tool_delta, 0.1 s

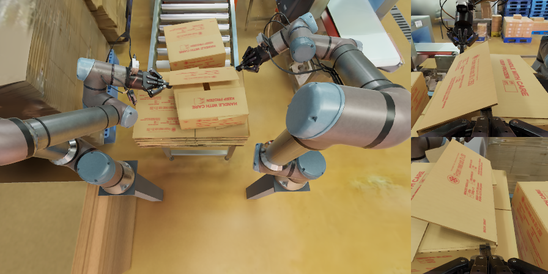R 151 751 623, -72 69 -6, -12 -3 99, 1. L -151 719 507, 86 49 12, 12 3 -99, 0. Camera 1822, 0 93 36, 100 0 0

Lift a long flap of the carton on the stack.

R526492463500494500499 L530472483500494500499
